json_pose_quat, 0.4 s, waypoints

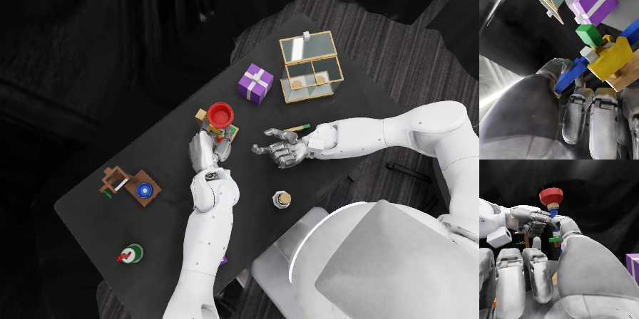R 445 -97 180, 51 43 74, 7 -88 46, 40, tips -48 -72 200, -46 -121 199, -22 -77 98, -3 -78 93, 16 -85 82. L 558 -43 206, 26 -85 -46, 96 29 0, 15, tips -45 80 194, -46 103 193, -28 75 100, -8 77 94, 9 86 86. Camera 335 103 996, 14 -13 -98, -69 -72 0
{"right": {"position": [0.445, -0.097, 0.180], "rotation": [0.032, 0.265, 0.240, 0.933], "gripper": 0.040, "thumb": [-0.048, -0.072, 0.200], "index": [-0.046, -0.121, 0.199], "middle": [-0.022, -0.077, 0.098], "ring": [-0.003, -0.078, 0.093], "little": [0.016, -0.085, 0.082]}, "left": {"position": [0.558, -0.043, 0.206], "rotation": [0.418, 0.507, 0.687, -0.310], "gripper": 0.015, "thumb": [-0.045, 0.080, 0.194], "index": [-0.046, 0.103, 0.193], "middle": [-0.028, 0.075, 0.100], "ring": [-0.008, 0.077, 0.094], "little": [0.009, 0.086, 0.086]}}

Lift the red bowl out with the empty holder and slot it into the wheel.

{"right": {"position": [0.445, -0.098, 0.180], "rotation": [0.032, 0.264, 0.239, 0.934], "gripper": 0.042, "index": [-0.046, -0.120, 0.199]}, "left": {"position": [0.567, -0.040, 0.206], "gripper": 0.000, "thumb": [-0.045, 0.079, 0.194]}}
